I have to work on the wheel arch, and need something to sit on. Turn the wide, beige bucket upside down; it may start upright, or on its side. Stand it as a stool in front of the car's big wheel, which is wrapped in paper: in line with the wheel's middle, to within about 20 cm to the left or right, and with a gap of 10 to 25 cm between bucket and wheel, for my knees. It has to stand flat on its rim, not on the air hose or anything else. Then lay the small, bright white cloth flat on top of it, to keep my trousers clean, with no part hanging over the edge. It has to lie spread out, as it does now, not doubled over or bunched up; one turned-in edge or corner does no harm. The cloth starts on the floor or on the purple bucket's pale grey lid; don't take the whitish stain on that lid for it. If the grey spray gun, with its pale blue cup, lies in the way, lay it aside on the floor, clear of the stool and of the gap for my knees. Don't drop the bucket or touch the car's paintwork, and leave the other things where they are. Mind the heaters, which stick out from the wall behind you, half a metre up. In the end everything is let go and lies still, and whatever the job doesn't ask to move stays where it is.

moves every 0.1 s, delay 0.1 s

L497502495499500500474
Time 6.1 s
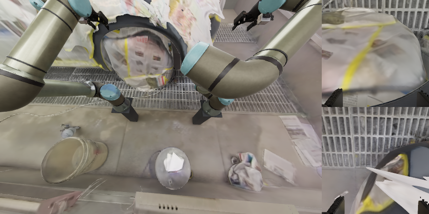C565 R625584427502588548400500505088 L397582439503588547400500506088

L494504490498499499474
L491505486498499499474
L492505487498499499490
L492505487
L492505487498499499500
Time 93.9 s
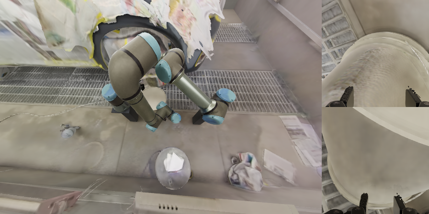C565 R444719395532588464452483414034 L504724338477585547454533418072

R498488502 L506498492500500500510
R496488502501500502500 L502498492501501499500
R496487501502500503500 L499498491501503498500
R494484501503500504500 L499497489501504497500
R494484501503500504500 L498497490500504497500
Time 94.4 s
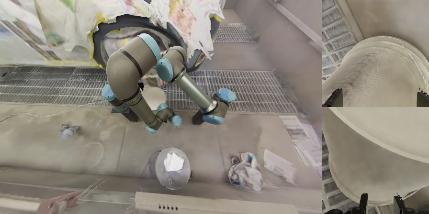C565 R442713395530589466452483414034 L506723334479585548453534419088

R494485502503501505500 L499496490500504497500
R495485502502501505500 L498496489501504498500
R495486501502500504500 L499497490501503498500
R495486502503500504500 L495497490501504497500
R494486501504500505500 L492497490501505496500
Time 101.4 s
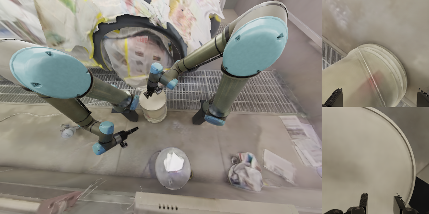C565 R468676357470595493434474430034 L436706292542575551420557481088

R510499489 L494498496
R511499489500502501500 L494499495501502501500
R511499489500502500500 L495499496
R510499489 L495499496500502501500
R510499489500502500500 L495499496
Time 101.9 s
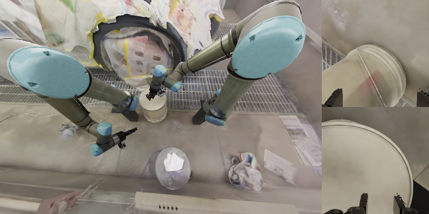C565 R473676352469595494431474432034 L433705290542575551419557484088

R511499488 L495499496500502501500
R510499488500502500500 L495499496
R510499488500502500500 L495499496501502501500
R510499489 L495499496500502501500
R511499489500502500500 L495499496
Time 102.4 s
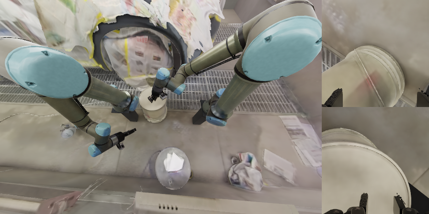C565 R478676346469595494430474434034 L431705289543575550418556486088

R510499489 L495499497500502501500
R510499488500503499500 L496499497
R509499488 L496499497
R510499488 L496499496500502501500
R510499488500502500500 L495499496
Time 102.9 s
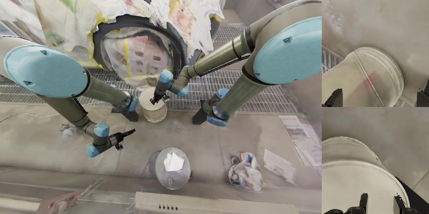C565 R482675341470595495427474437034 L430704288543576549417555488088

R510499488 L495499496
R509499488500502500500 L496499496501501500500
R510499488500502499500 L496499496501501501500
R509499488 L496499496
R510499488499502499500 L496499497500502501500
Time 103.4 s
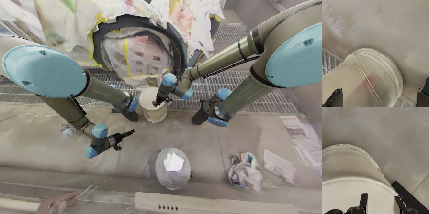C565 R487675335470595496425474439034 L428704286543576549416554490088

R509499488 L496499497
R510499487500502500500 L496499497
R510499487500502500500 L497499497500501501500
R509499487 L497499496
R509499488500502499500 L497499496500502501500
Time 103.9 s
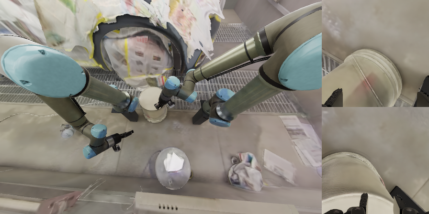C565 R492674329471596496423474441034 L427703285543577548415553492088

R509499487 L496499496
R510499488500502499500 L496499497501502501500
R509499487499502499500 L496499496
R509499487 L497499497
R508499487500502499500 L497499497500501501500
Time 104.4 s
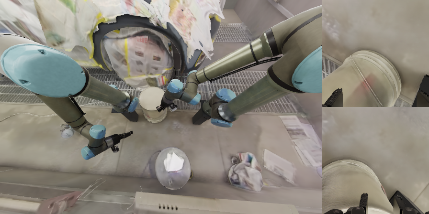C565 R496674323472596496421475443034 L425703284543577547415552494088

R509499487 L497500497
R509499487500502499500 L496500496500501502500
R509499487499502499500 L496500496
R509499486 L497499497500501501500
R509499487500502500500 L497499497
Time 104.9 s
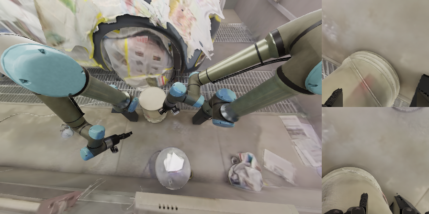C565 R500673317473596496420476446034 L424702283542578547414550495088

R509499487500502500500 L497499496500502501500
R508499487 L497499496
R508498486500502499500 L497499496
R508498486 L496499497500501501500
R508498487500502499500 L496500496
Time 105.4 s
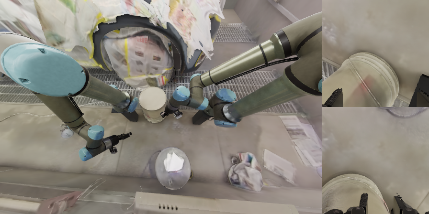C565 R504673311474596497418476448034 L423702282542578546413549496088

R507498487500502499500 L497500497500502502500
R508499487 L497500496
R508499486500502499500 L497499497
R507498487 L497499497
R508498486499502499500 L497499497500501501500
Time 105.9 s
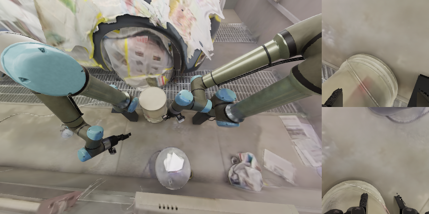C565 R507672304475597497416477451034 L422702280541579546412547498088

R507498486 L497500497
R507498486499502499500 L496500497
R506498486500502499500 L496500496500501501500
R506498486 L496499496
R506498486500502499500 L497499497500501502500
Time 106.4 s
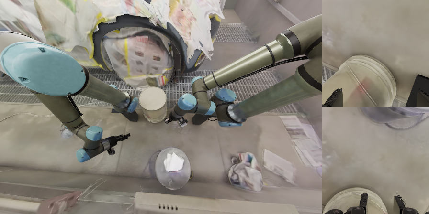C565 R511671298477597497414478453034 L420701279541579545411546499088

R506498487 L497499497
R506497486500502499500 L497500497500501502500
R506497486 L498500497
R506497485500502499500 L497500497
R506497486 L497500496500501501500
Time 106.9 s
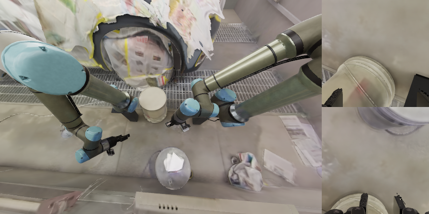C565 R514670291478598497413479455034 L419701278540580545410544500088

R505497485499502499500 L497500497
R505497486500502499500 L497500497
R505497486 L497500497500501501500
R506498486500502499500 L497500497
R505498486 L497500497500501501500
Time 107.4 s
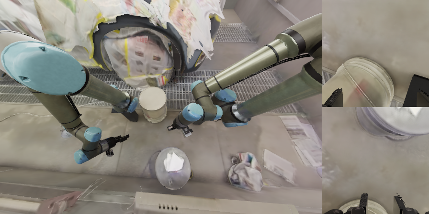C565 R517669284479598498411480458034 L418701277539581544410543501088

R505498485499502499500 L496499496500501501500
R505497485 L496499497
R505497485500502499500 L496499496500501502500
R505497485500502499500 L497500497
R504498485 L497500496
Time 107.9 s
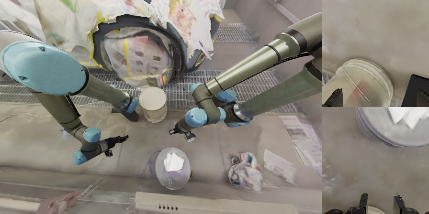C565 R520668278481598497410481460034 L417700276538581544409541503088

R505498485500502499500 L497500496499501501500
R504498486 L497500497
R505497485500502498500 L497500498
R504497485 L497499497500501501500
R504497484500502499500 L496499497
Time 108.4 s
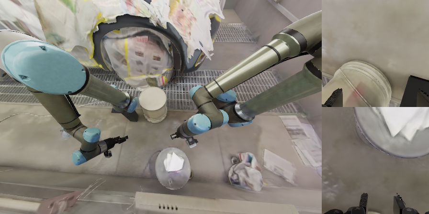C565 R523667271483598498409483463034 L416700275538582543408540503088

R504498485500502499500 L496500496500501502500
R504497485 L496500497
R504497485499502499500 L496500496
R504497485 L497500497500501501500
R504498485500502499500 L497500497
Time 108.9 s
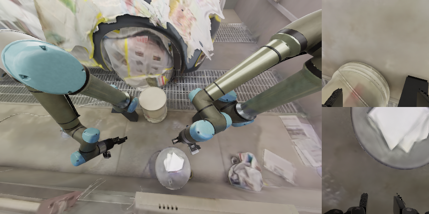C565 R525666264484599497407484466034 L415700273536583542408538504088

R503497485500501498500 L497500497
R503497485 L496500497500501501500
R503497484499502499500 L496500497
R503497484 L496500497500501502500
R503497485500502499500 L496500496
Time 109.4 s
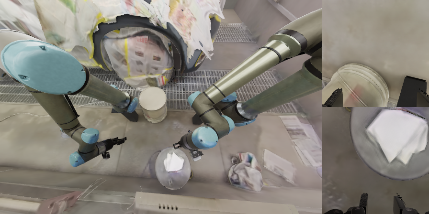C565 R527664257486599497406486468034 L413700272536584542407537505088

R503497486 L497500497
R502498487500501498500 L497500497
R502498489 L498500498500501501500
R501498490500502499500 L497500498
R501499492 L498500498
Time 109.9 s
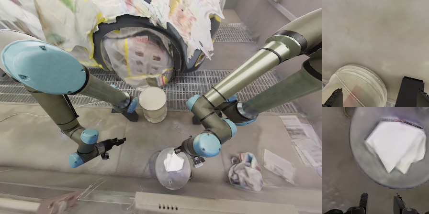C565 R528663251488599497406488470034 L412700271535584541407535506088

R500499493 L498500498
R501499493 L498500498
R501498493500501499500 L498500498
R500499493 L498500498
R500499494 L498500498500500501500
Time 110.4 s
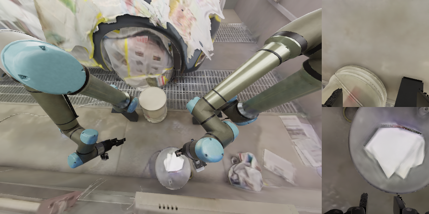C565 R529662248488599497405488471034 L412700271534584541406535506088

R500499494 L498501499
R500499495 L498501499
R500499496
R500500496
R500499497500501499500 L499500499
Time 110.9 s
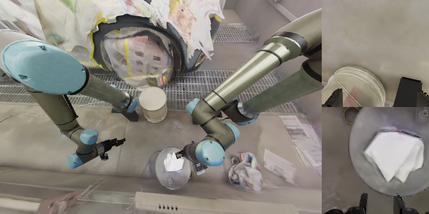C565 R530662245489599497405489471034 L411700270533585541406534506088

R499499496
R500499497 L499500499
R499500497 L499500499500501500500
R500500497
R499500497
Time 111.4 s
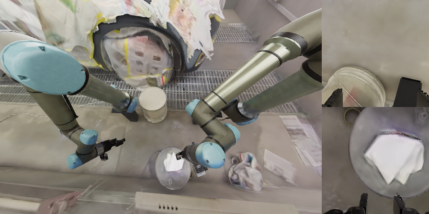C565 R530662244490599497405489472034 L411700270534585541406534507088

R500500497
R499500498 L499500499
R500499497
R499499497
R500499497
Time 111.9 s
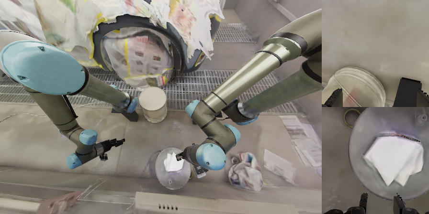C565 R530661243490599497405489472034 L411700270534585541406534507088

R499500498 L499500500500500501500
hold
hold
hold
hold
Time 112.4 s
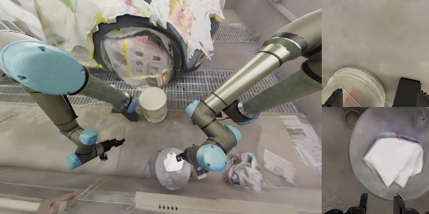C565 R530661242490599497405489472034 L410700270533585541406533507088

R502505497500501500500
R504511495
R505515494
R505515494
R506514494
R506515494
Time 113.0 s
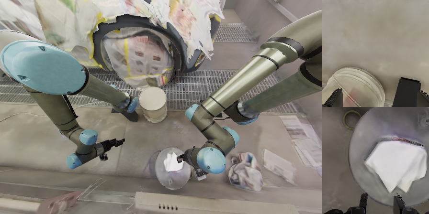C565 R532666240490599497404489473034 L410700270533585541406533507088

R506515495500501500500
R505513495
R505513495
R504514495
R504516495
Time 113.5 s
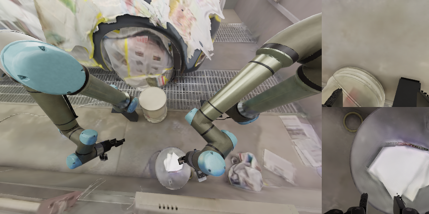C565 R534672237490599497404489474034 L410700270533585541406533507088

R504516495
R504516496500501500500
R504516496
R504515496
R503514496
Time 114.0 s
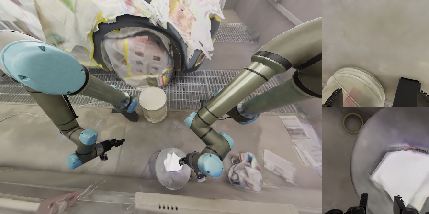C565 R536679235489599497404489475034 L410700270533585541406533507088

R502513496
R501512497
R501512498
R501510499
R501510499
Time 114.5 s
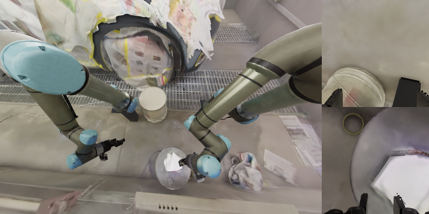C565 R536684233489599497404489475034 L410700270533585541406533507088

R501508498
R501508499
R501507499
R501506499
R501506499
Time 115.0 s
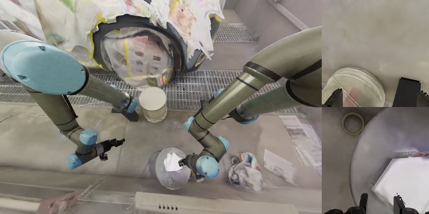C565 R537688233490599497404489475034 L410700270533585541406533507088

R501505499500501500500
R500505499
R500504499
R500504500
R500503499
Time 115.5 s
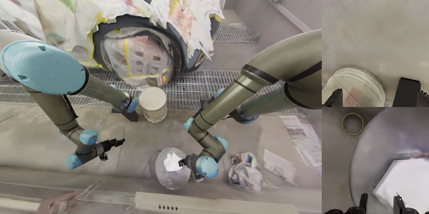C565 R537690232490599498404489476034 L410700270533585541406533507088

R500503500
R501504500
R500503500
R500504500
R500503499
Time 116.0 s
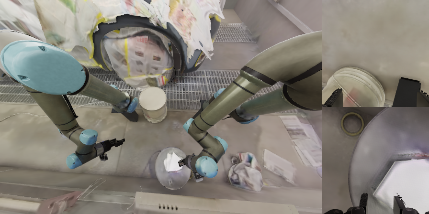C565 R537691232489599497404489476034 L410700270533585541406533507088

R500503499
R500503499
R500503499
R500503499
hold
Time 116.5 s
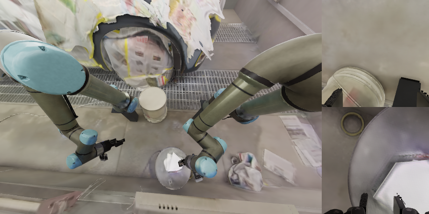C565 R537693232490599498404489476034 L410700270533585541406533507088

hold
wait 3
R500503500
R500506501
R500508501
R500508501
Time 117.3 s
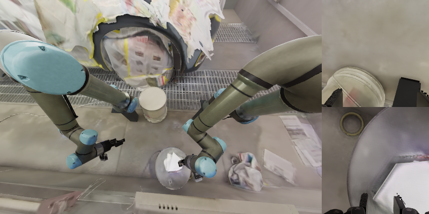C565 R537694231489599497404489476034 L410700270533585541406533507088

R499507501
R499506501
R500505501
R500505501
R500505501
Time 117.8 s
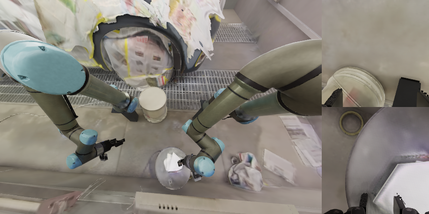C565 R536697231489599497404489476034 L410700270533585541406533507088

R500504501
R500504501
R500504501
R500504501
R501503501
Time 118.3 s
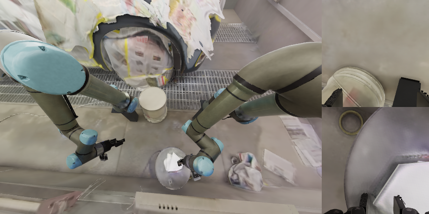C565 R536698231489599497404489476034 L410700270533585541406533507088

R501503501
R500503501
R500503501
R500503501
R500503501
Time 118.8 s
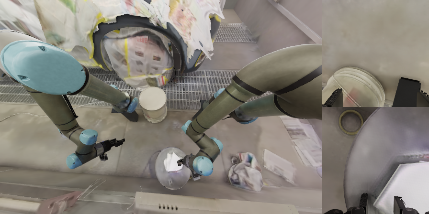C565 R536699232489599497404489476034 L410700270533585541406533507088

R500503501
R500503502
R500503501
R501503501
R501502501
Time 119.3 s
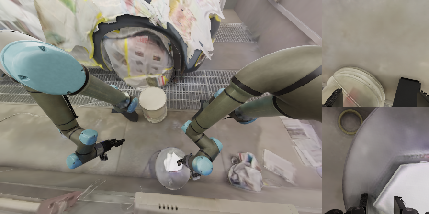C565 R536700232489599497404489476034 L410700270533585541406533507088

hold
hold
hold
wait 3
R501501501500500499466
R501501501500500499466
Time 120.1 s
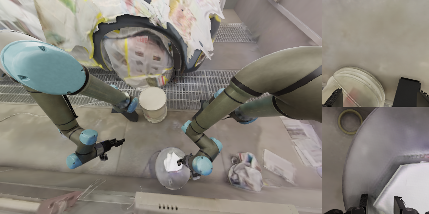C565 R536701232489599497404489476034 L410700270533585541406533507088

R501501501500500499467
R502500502501500499480
R502501502501500499481
R502501502500500499483
R502501502500500500483
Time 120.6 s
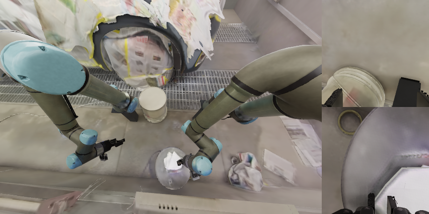C565 R535700232489599497404489476018 L410700270533585541406533507088

R502501501500500500483
R502501501
R502501501
R502501501
R502501501
R502500501
R502500501
R502499501
hold
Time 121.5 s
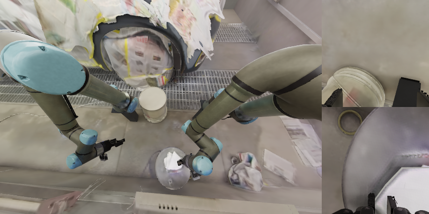C565 R536700232489599497404489476018 L410700270533585541406533507088

hold
hold
hold
R501500501
hold
hold
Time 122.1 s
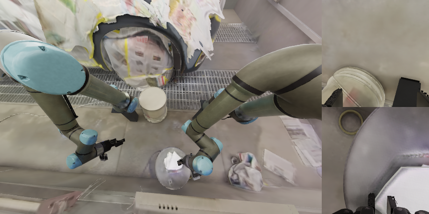C565 R536699232489599497404489476017 L410700270533585541406533507088

hold
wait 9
R500497500
R500494500
R500488500
R499483500
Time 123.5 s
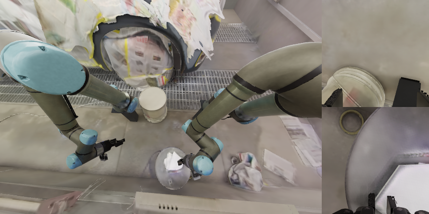C565 R537698232490599497404489476017 L410700270533585541406533507088

R498475501
R498470502
R497463504
R497460506
R495458509500496500490
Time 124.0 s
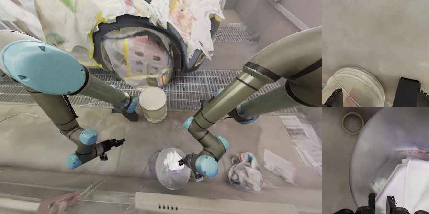C565 R536686234490599498404490476016 L410700270533585541406533507088

R495458510500493500490
R494458513500488500490
R494458514499487501490
R493461516499485501490
R493463516499485500490
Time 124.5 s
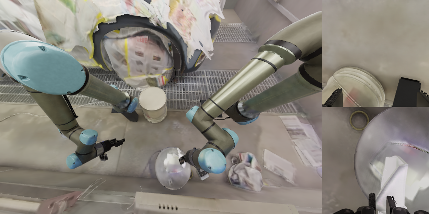C565 R534667240490599496408489462016 L410700270533585541406533507088

R494471514500487500490
R495477511500489500490
R497488505500494501490
R498494502
hold
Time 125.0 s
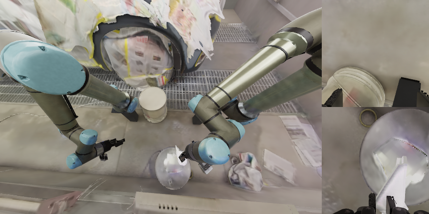C565 R532657245491599494416489447016 L410700270533585541406533507088

hold
hold
hold
hold
hold
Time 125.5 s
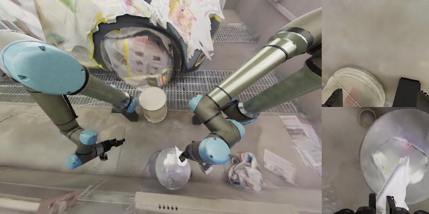C565 R532657245491599494416489447015 L410700270533585541406533507088

hold
hold
hold
hold
hold
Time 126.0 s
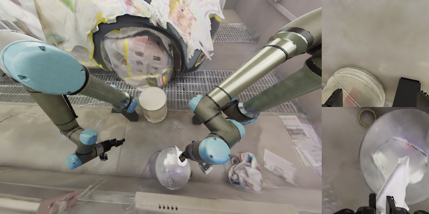C565 R532657245491599494416489447015 L410700270533585541406533507088

hold
hold
hold
hold
hold
hold
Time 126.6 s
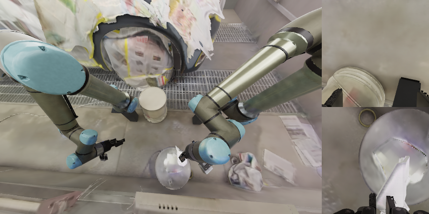C565 R532657245491599494416489447015 L410700270533585541406533507088

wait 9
R497495504500499499490
R494490508501497499490
R489485514501494499490
R487485517501493500490
R487488517501493500490
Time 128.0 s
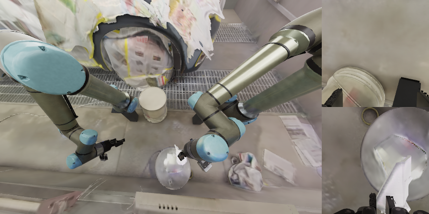C565 R530653248492600495418490443014 L410700270533585541406533507088

R490492515501495499490
R491495513500495499490
R491495513500495499490
R491495512500495500490
R492497513501495500490
